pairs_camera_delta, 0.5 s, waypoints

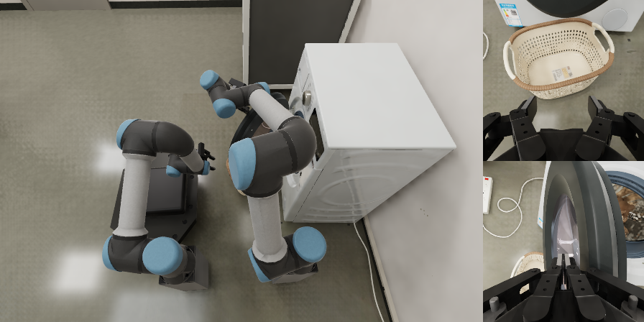R 27 -237 1137, 54 27 80, 65 47 -59, 1. L -173 16 1441, 69 34 64, 7 85 -52, 64. Camera 1503, -1 -53 -85

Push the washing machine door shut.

R: position x=+10 y=+37 z=-17 rotation rx=-0.2 ry=+3.0 rz=+0.7 grip=-1 | L: position x=+0 y=+0 z=+0 rotation rx=+0.0 ry=-0.1 rz=+0.1 grip=+1
